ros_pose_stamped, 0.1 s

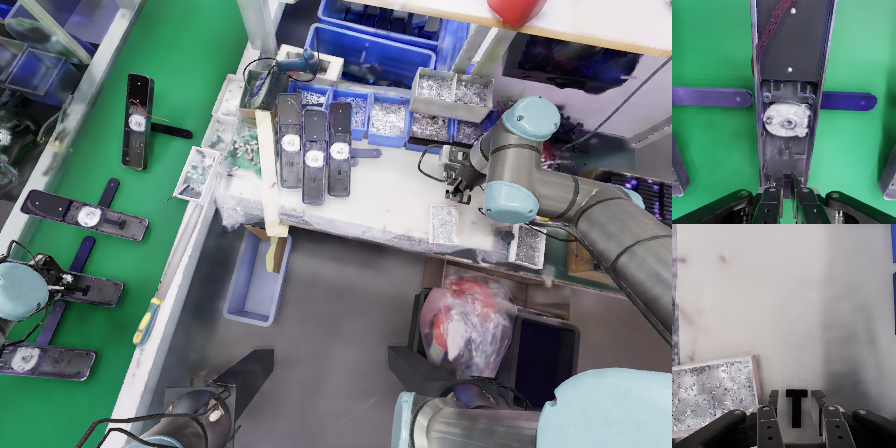R 546 -318 47, -1 0 -100, 97 -23 -1, 33. L 306 581 91, -2 -9 -100, 97 -23 0, 10. Camera 283 8 746, 24 -3 -97, -2 -100 2
right_pose: {position: {x: 0.5456, y: -0.3181, z: 0.0467}, orientation: {x: -0.783, y: -0.622, z: 0.004, w: 0.000}}
right_gripper: {position: 0.0328}
left_pose: {position: {x: 0.3055, y: 0.5807, z: 0.0906}, orientation: {x: 0.785, y: 0.618, z: -0.036, w: 0.028}}
left_gripper: {position: 0.0101}

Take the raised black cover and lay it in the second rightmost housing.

right_pose: {position: {x: 0.5468, y: -0.3201, z: 0.0405}, orientation: {x: -0.783, y: -0.622, z: 0.004, w: 0.000}}
right_gripper: {position: 0.0333}
left_pose: {position: {x: 0.3064, y: 0.5851, z: 0.0826}, orientation: {x: 0.785, y: 0.617, z: -0.036, w: 0.027}}
left_gripper: {position: 0.0000}
